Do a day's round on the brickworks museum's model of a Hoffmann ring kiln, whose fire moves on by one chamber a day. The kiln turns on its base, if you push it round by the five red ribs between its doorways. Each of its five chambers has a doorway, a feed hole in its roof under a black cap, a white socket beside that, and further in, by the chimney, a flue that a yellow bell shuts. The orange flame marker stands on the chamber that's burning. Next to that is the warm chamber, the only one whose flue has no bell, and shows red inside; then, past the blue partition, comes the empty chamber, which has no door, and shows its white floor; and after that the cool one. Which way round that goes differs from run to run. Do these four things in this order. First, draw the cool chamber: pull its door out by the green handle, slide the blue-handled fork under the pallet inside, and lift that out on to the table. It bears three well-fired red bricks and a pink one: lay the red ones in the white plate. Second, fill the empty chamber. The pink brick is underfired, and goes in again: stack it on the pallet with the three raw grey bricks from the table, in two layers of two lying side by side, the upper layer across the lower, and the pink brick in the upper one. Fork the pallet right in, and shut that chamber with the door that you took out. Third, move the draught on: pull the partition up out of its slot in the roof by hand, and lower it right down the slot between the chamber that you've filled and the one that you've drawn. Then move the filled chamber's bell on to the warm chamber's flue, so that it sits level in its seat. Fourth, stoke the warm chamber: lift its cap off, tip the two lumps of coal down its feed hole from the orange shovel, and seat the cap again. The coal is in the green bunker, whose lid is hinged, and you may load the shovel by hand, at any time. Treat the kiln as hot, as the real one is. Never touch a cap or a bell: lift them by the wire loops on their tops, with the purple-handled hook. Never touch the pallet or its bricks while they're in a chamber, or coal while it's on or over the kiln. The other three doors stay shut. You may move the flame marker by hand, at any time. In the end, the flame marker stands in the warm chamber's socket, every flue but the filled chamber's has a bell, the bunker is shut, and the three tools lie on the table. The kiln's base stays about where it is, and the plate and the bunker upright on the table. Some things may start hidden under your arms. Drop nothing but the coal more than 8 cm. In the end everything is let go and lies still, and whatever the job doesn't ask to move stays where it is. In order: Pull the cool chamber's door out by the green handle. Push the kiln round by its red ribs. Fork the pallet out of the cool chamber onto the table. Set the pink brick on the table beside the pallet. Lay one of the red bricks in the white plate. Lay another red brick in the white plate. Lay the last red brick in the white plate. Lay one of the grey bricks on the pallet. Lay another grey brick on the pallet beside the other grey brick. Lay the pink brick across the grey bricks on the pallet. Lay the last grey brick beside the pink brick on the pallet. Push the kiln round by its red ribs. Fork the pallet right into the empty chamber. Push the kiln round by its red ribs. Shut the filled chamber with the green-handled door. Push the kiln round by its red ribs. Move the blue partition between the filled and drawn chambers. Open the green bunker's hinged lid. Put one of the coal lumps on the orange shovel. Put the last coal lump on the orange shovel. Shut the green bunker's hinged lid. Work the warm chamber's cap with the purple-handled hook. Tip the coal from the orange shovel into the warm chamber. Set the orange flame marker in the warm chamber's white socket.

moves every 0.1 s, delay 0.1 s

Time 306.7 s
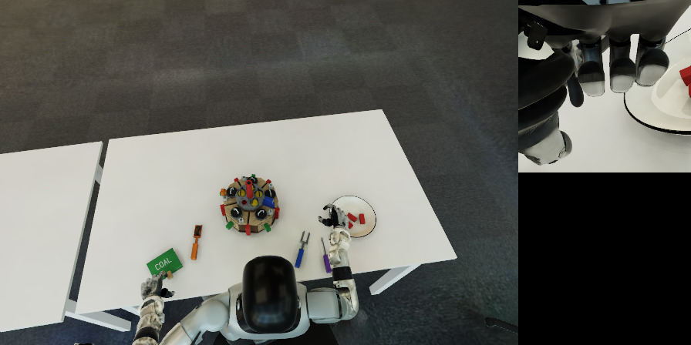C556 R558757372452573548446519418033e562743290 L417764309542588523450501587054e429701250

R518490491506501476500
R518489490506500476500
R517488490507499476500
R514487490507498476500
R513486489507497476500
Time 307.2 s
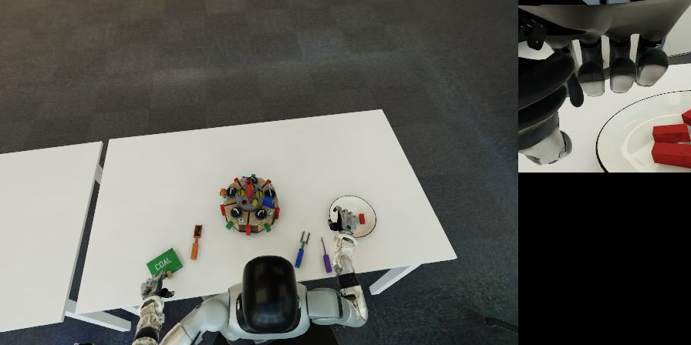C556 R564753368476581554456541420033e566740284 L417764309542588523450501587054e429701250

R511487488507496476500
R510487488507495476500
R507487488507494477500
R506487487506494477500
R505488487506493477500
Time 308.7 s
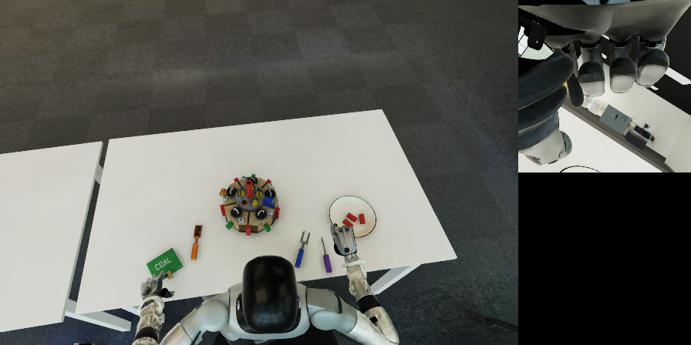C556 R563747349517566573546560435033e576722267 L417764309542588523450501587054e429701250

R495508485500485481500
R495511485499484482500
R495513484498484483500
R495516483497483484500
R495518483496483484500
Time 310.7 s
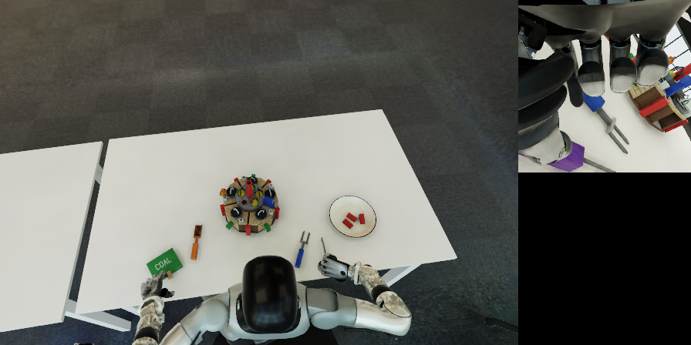C556 R555769328495578562600504503033e582710278 L417764309542588523450501587054e429701250

R508510493494494494500
R508508495495497496500e501495508
R507506496497500497500e501495506
R506503497
R505503497499503499500
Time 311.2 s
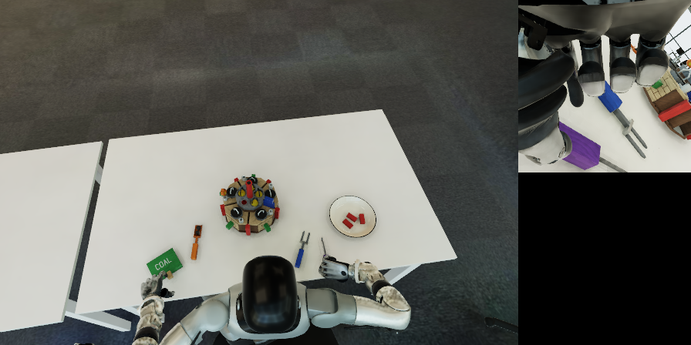C556 R556771327495581559600500509033e582709280 L417764309542588523450501587054e429701250

R505501499
R505501500
R504500500
R504501500
R502500500
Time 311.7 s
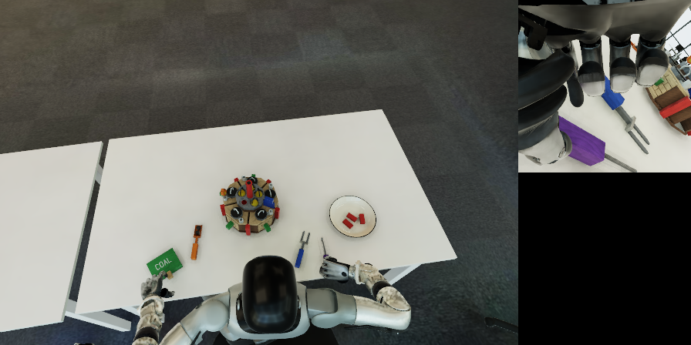C556 R557771327496581558600499507033e582709280 L417764309542588523450501587054e429701250

hold
hold
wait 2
R500504503
R500508504
R501510503
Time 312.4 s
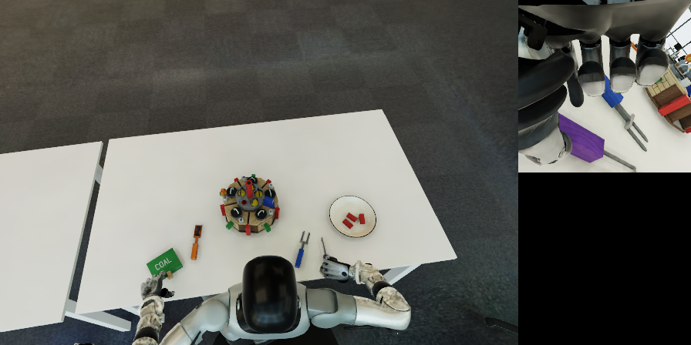C556 R557772329497580560600500506033e582711280 L417764309542588523450501587054e429701250

R501511499
R500510499
R500510500e500503509
R500508500e500500510
R500507498
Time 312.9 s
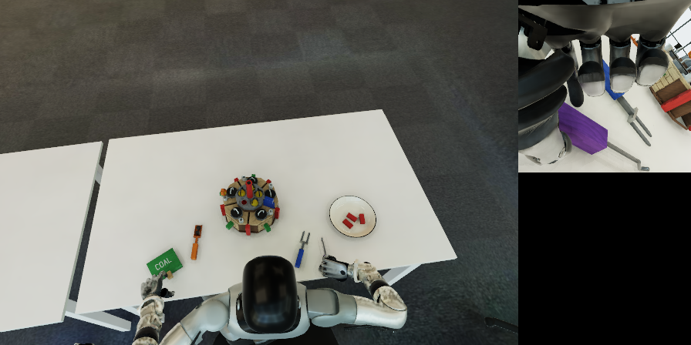C556 R557775330497580560600499507033e581714282 L417764309542588523450501587054e429701250

R501508496
R501504498
R500502499
R499501499499499500467
R499501499499499500467
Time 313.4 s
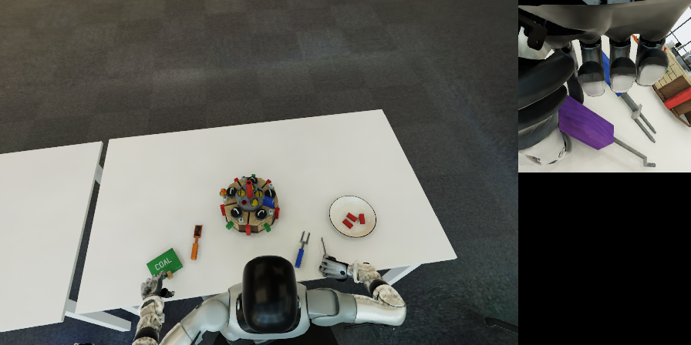C556 R557777329497581559600499506016e581714283 L417764309542588523450501587054e429701250

R499501499499499500487
R500501499500499500487
R500501499500499500487
hold
hold
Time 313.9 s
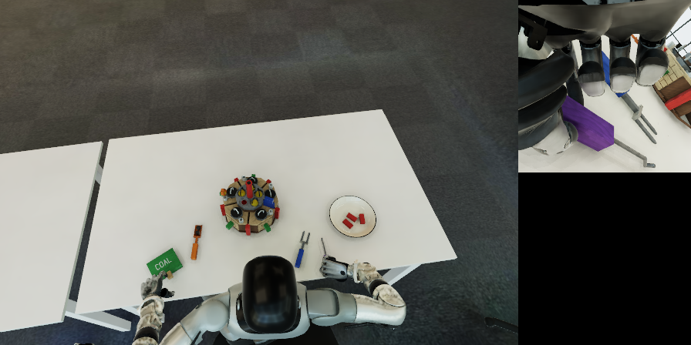C556 R557777329496581558600499507017e581713283 L417764309542588523450501587054e429701250

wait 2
R500489499
R500478499
R484467506497499501490
R466462515496498502490
R457467515495497502490
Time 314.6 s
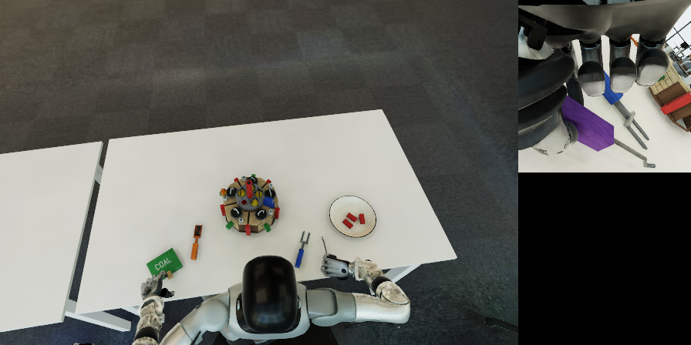C556 R552766332496583556600498510017e582707285 L417764309542588523450501587054e429701250

R459473511495498501490
R463478510495499501490
R464479510496499501490
R463479510496499501490
R465479510496498500490
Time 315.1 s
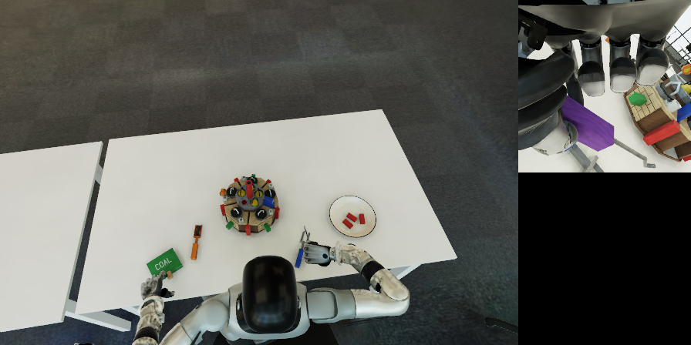C556 R537758337495586552599499512017e581707290 L417764309542588523450501587054e429701250

R465480510496498500490
R465481509496499500490
R466482508495499500490
R466482508495499500490
R466483510495499500490
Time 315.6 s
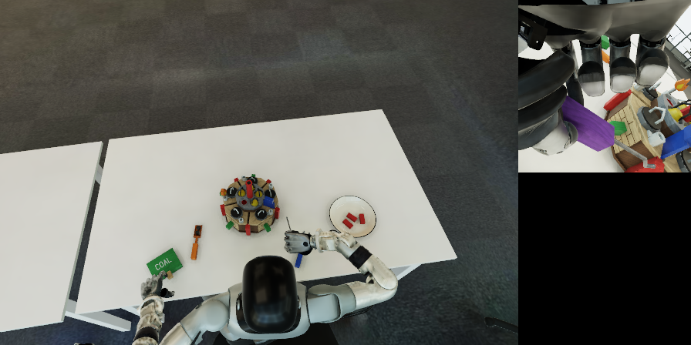C556 R521749342494587548599499515017e577712302 L417764309542588523450501587054e429701250

R467484510495499500490
R467483512495499500490
R469484512495500500490
R472485512496500500490
R479489509497500501490
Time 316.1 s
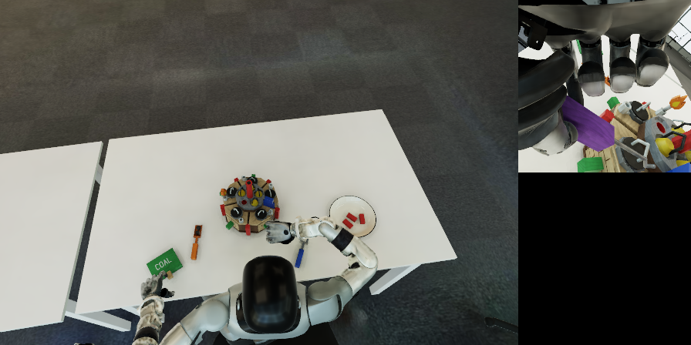C556 R506743347494590543599499517017e568714316 L417764309542588523450501587054e429701250

R483491509497499501490
R484491509497499501490
R485491510
R488492508498499501490
R490492507
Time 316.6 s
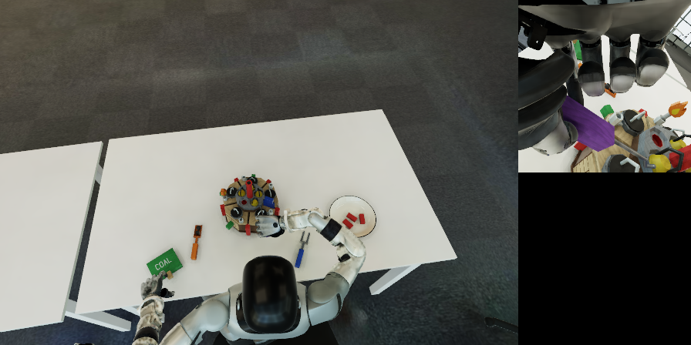C556 R500741351494592539598498518017e562713322 L417764309542588523450501587054e429701250

R490491506
R490491505499499502490
R490491505
R490491505
R491491503
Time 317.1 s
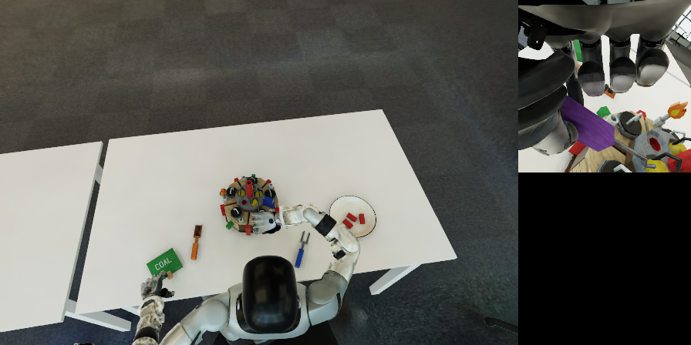C556 R497741353495593537598498519017e558712325 L417764309542588523450501587054e429701250

R494491502
R496491501
R496491501
R496491501
R496491501
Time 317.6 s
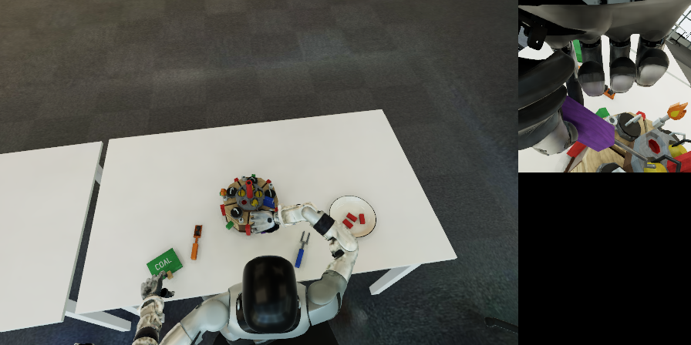C556 R496740353494593537598498519017e557712325 L417764309542588523450501587054e429701250

R496493501
R497495500
R498497501
R499498500
hold
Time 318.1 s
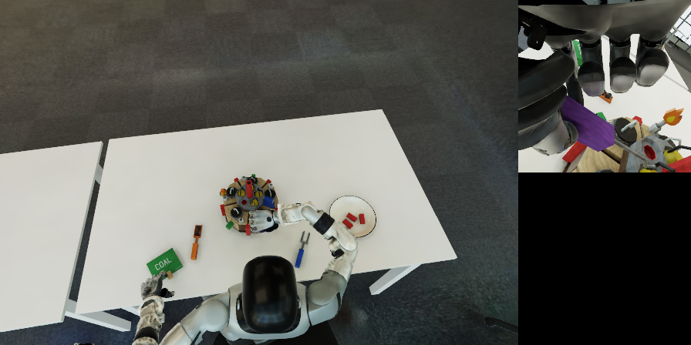C556 R495739353493593537598500519017e557711326 L417764309542588523450501587054e429701250

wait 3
R500501501
R500501502
R500501502
R501502502
R500502505
R500502507
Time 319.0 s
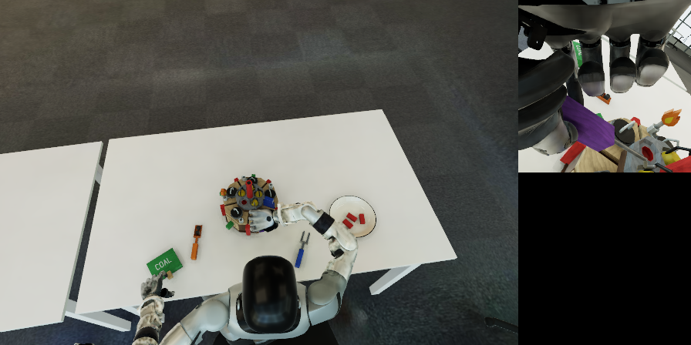C556 R495739354492592537598501520017e556711326 L417764309542588523450501587054e429701250

R500502509
R500502508
R500502508
R500501507
R501501507
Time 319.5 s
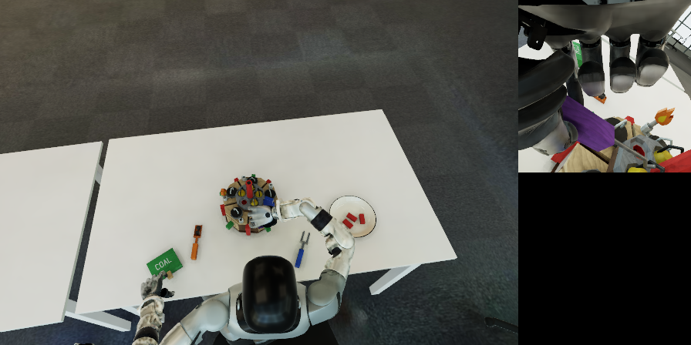C556 R494738357492592538598501519017e554710327 L417764309542588523450501587054e429701250

R500501506
R501502504
R501502502
R501502501
hold
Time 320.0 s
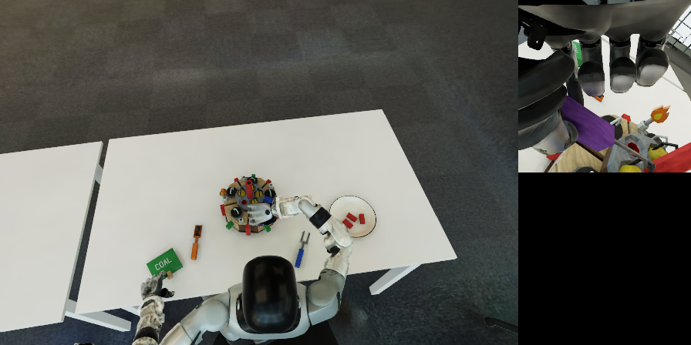C556 R494738359492592537598501519017e553709328 L417764309542588523450501587054e429701250

R501498500
R501494500
R501490499
R501488498
R494489496499504499490
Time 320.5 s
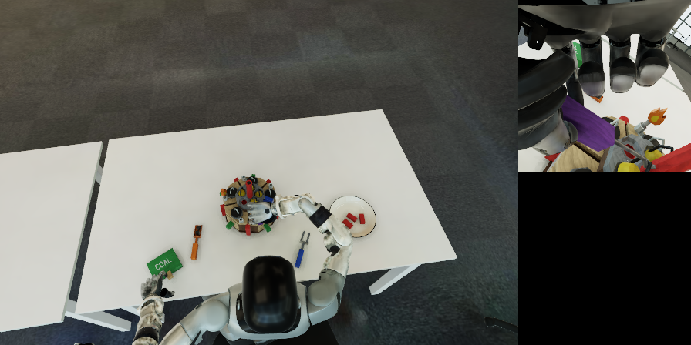C556 R494735359494592538598499519017e552708329 L417764309542588523450501587054e429701250

R487490493498507500490
R478493493499510501490
R474497494499512501490
R474500498499512501490
R477501500498511500490
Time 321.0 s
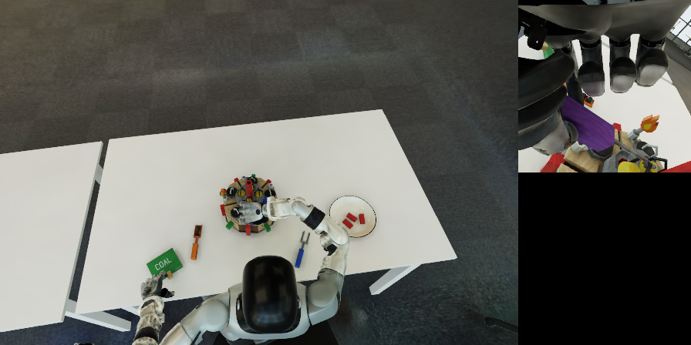C556 R484732357499592538600500505017e549708330 L417764309542588523450501587054e429701250

R483501502499510500490
R487501504499509500490
R490502504500507500490
R491502504500505499490
R493502505501506499490
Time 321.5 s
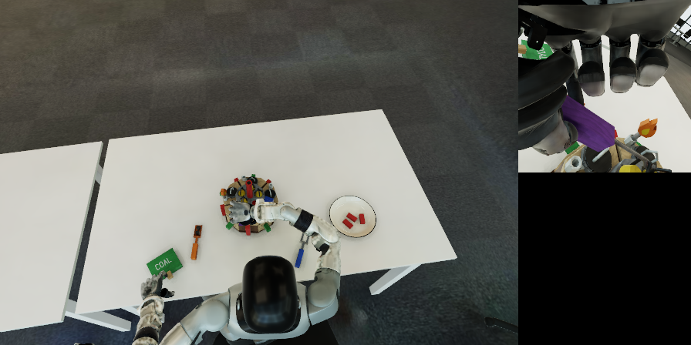C556 R478732357502593536600500494017e544710331 L417764309542588523450501587054e429701250

R495502505501505499490
R497504504501504499490
R498507503
R499507503
R500505502
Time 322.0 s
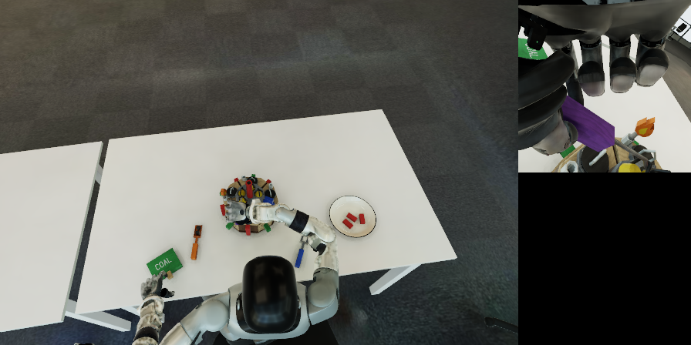C556 R477734358504593537600499491017e542710331 L417764309542588523450501587054e429701250

R501503502
R501503501
R501503501
R501502501
hold
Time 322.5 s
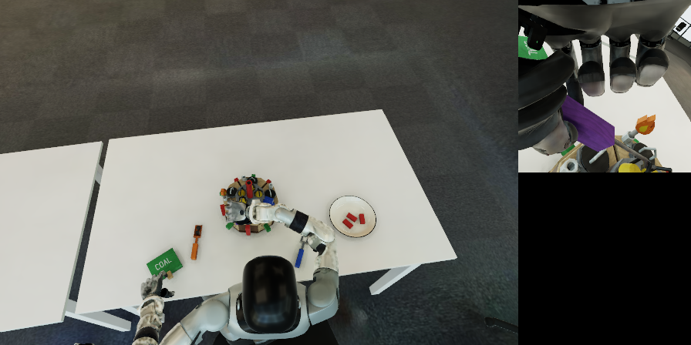C556 R477734359504593537600499491017e542711331 L417764309542588523450501587054e429701250

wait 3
R500502500500502500490
R500504501
R500503500
hold
R499502499
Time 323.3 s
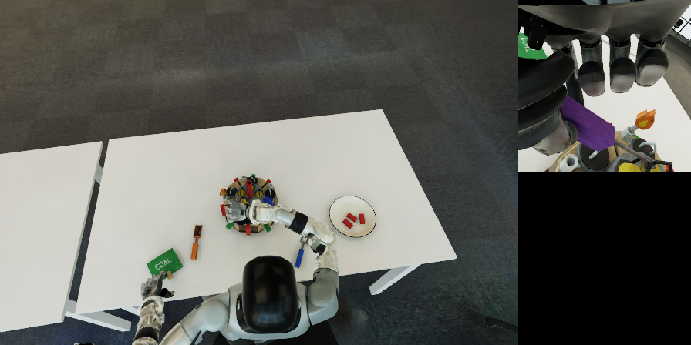C556 R477736359505593537599499488017e542712331 L417764309542588523450501587054e429701250

R500504499
R499505499
R499505499
R499505500
R499506500
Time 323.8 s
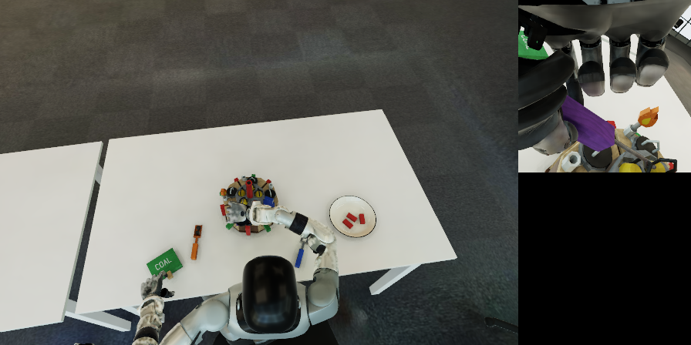C556 R477738359505593537599499488017e542712331 L417764309542588523450501587054e429701250

R499504500
hold
hold
hold
R500500497
R499501494
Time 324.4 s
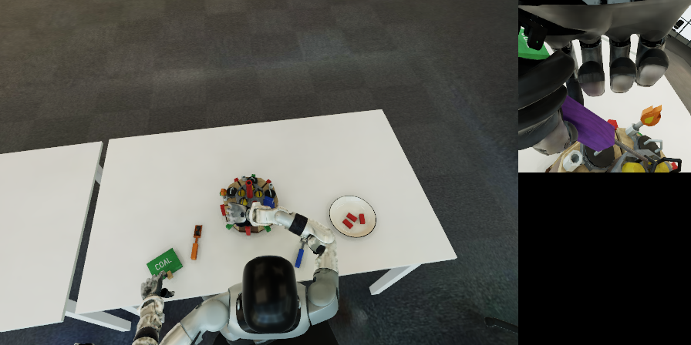C556 R477739359505593537599499488017e542714330 L417764309542588523450501587054e429701250

R499501490
R499500490
R499500492
R500499493
R500499493
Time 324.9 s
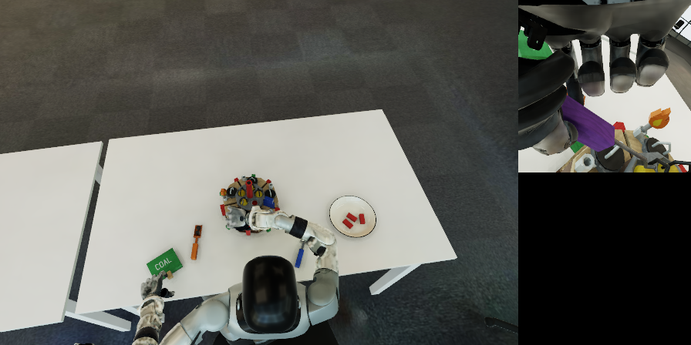C556 R477739355505593537599499489017e542715330 L417764309542588523450501587054e429701250

R500499492
R499498493
R500498496
hold
hold
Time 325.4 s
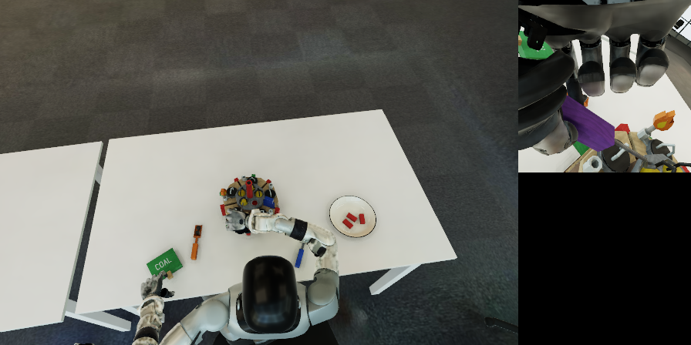C556 R476739353505593537599499489017e543716330 L417764309542588523450501587054e429701250

hold
hold
R499494491500501500490
R497488483
R484485479500507500490
R471485479499512501490
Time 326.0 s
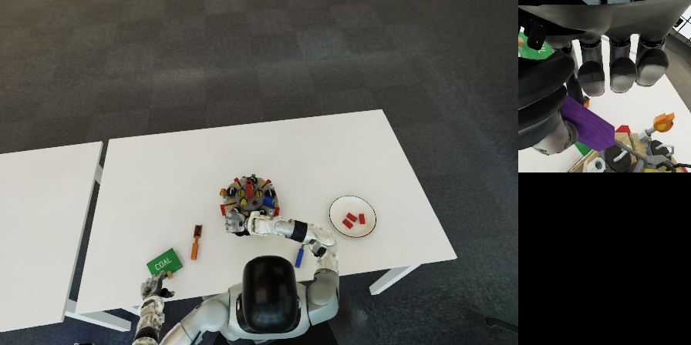C556 R475737349507593537599498486017e541716330 L417764309542588523450501587054e429701250

R477490488500511501490
R483505497501510500490
R485516502501509499490
R482519500501508499490
R487517503501509498490
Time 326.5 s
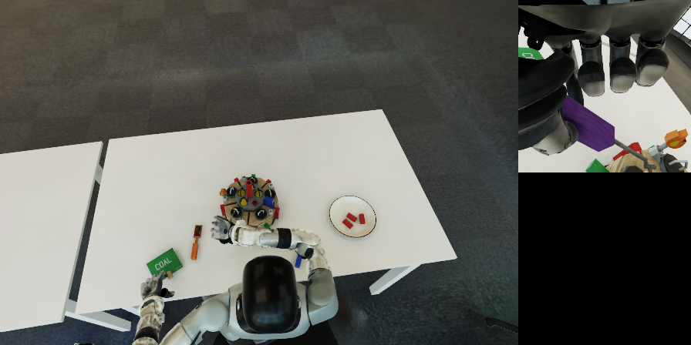C556 R464737344510593535596500473017e531718329 L417764309542588523450501587054e429701250

R492511502501505499490
R496511503501504499490
R499512504501503499490
R498512503501503499490
R498510502
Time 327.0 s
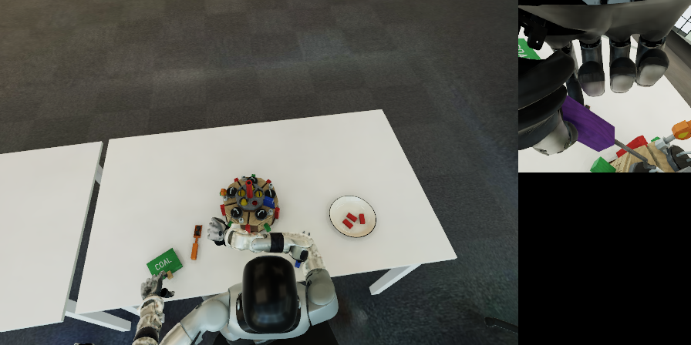C556 R462742346514593534594498466017e527721328 L417764309542588523450501587054e429701250

R497509502501502500490
R498510502
R498510502501502500490
R498507501
R498504500
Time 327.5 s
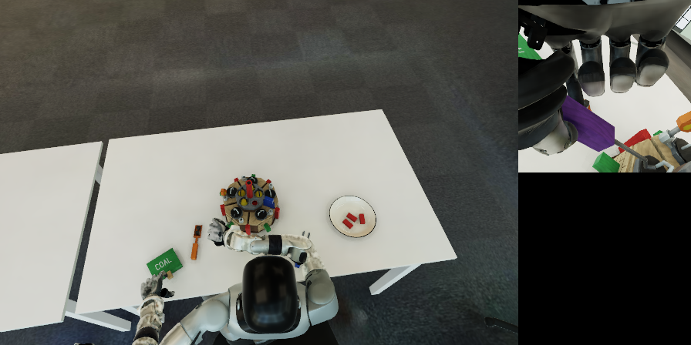C556 R462746346515593534593499463017e526722327 L417764309542588523450501587055e429701250

R499502500
R499502499
hold
hold
hold
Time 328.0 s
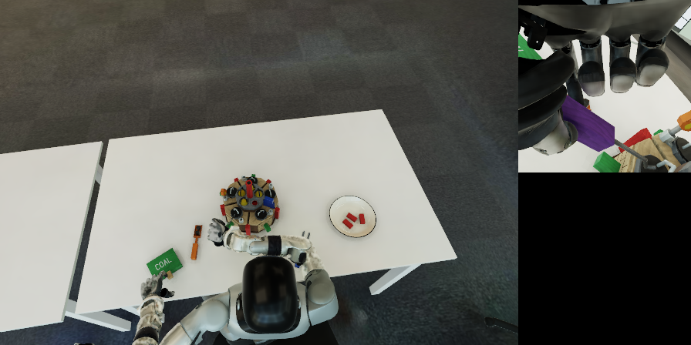C556 R462746346515593534593499463017e526723327 L417764309542588523450501587055e429701250

hold
hold
hold
R501501502
R503502505
R503502504
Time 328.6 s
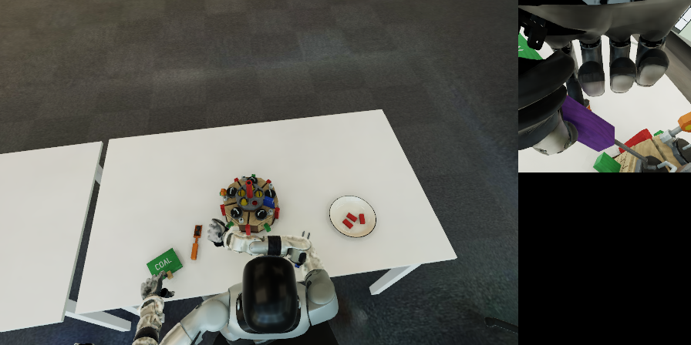C556 R462746347515593535593499463017e526723327 L417764309542588523450501587055e429701250

R502501502
R502500504
R503500507
R504500509
R504498509
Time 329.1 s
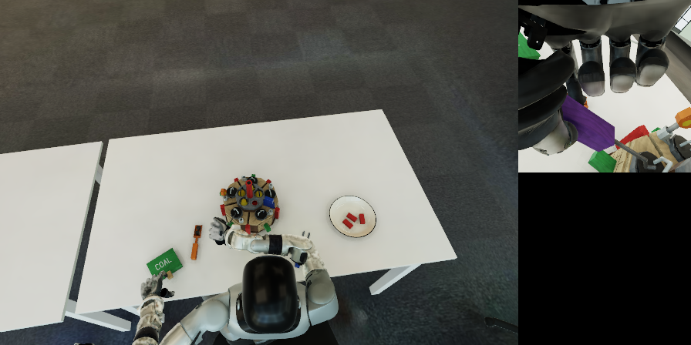C556 R463748349515593535593498463017e527722327 L417764309542588523450501587055e429701250

R503497508
R502496508
R502496508
R503496508
R502497505
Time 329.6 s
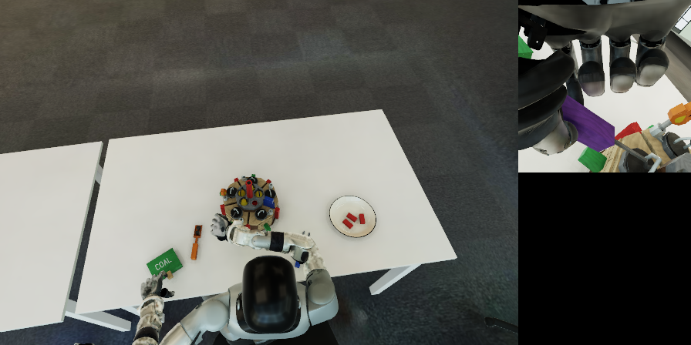C556 R464747352515592535593498463017e528722327 L417764309542588523450501587055e429701250

R500497502
R500497501
R499497501
R499494501
R500491501
R500490500
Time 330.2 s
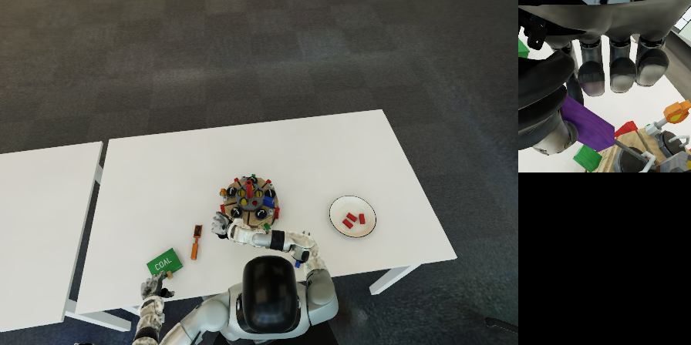C556 R464746353515592535593499463017e528721328 L417764309542588523450501587055e429701250

R500489499
R499485497506500498490
R498481495511500496490
R498486496510501497490
R499494498505500498490
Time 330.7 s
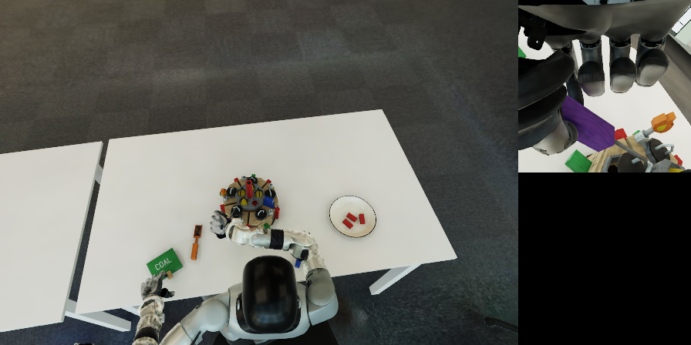C556 R464740352518589542593499463017e527719329 L417764309542588523450501587055e429701250

R501498500
hold
hold
hold
hold
hold
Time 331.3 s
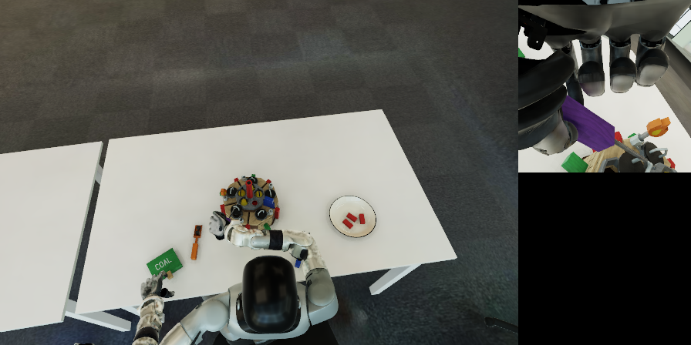C556 R464740352518588543593499463017e527718329 L417764309541588524449501586055e430702250

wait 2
L501498502502493500500
L503497504505485500500
L508496509507480500494
L512498513506480500494
L515501516506481500494
L516503517505480499495
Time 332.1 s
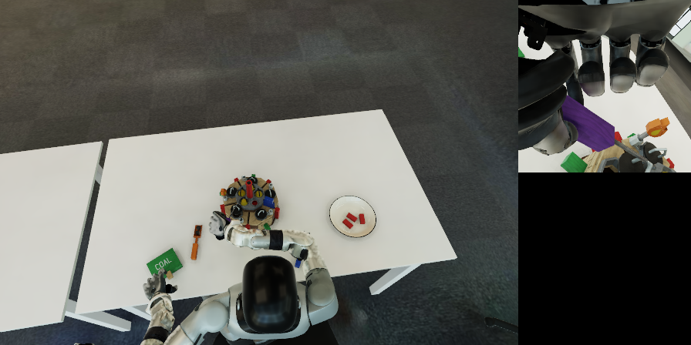C556 R464740352518588543593499463017e527718329 L420762316531584544427491568049e431711251

L518507517504480499494
L519509517504480499500
L520511516503480500494
L520512517503481500495
L519514517502482500495
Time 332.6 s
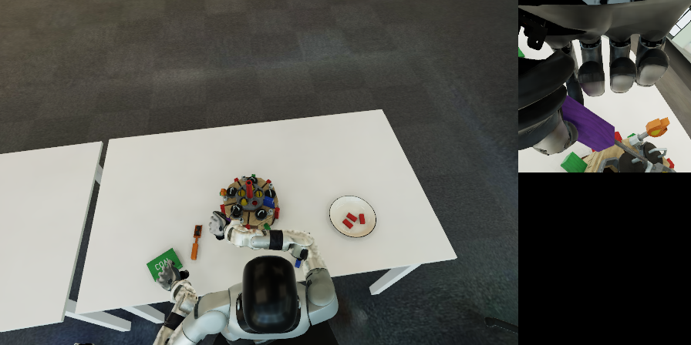C556 R464740352518588543593499463017e527718329 L427765326517578560410487543041e434729259

L517514516502483501500
L510510509500489502500
L506507509501490504500
L505505510502491503500
L507505513504490502500
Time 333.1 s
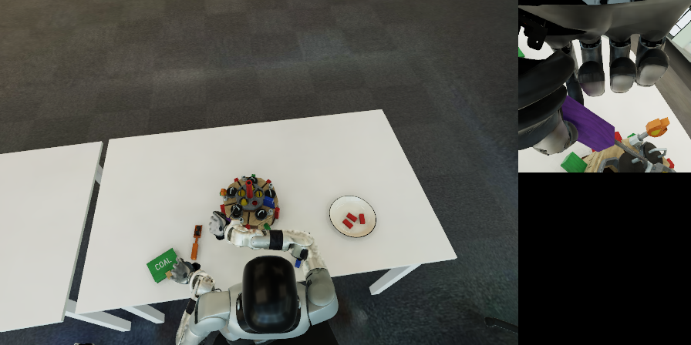C556 R464740352518588543593499463017e527718329 L432770332505577564403487522038e445744270

L505503510503493502500
L504502508503494502500
L503501509504495502500
L503501510505494502500
L503501510505494502500
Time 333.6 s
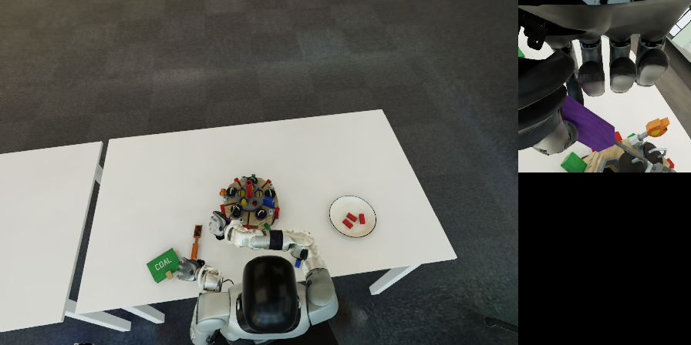C556 R464740352518588543593499463017e527718329 L433774334495575566401486508038e453749275

L504501510504494502500
L503499509504496502500
L503496507503499502500
L502494506503501502500
L503494506503502501500
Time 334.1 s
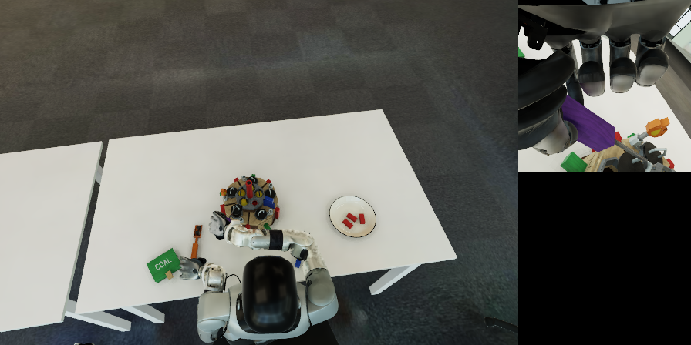C556 R464740352518588543593499463017e527718329 L433775335490574566401485502038e456750277

L504494506503502501500
L504494506503502501500
L504495505
L503497504
L502498503
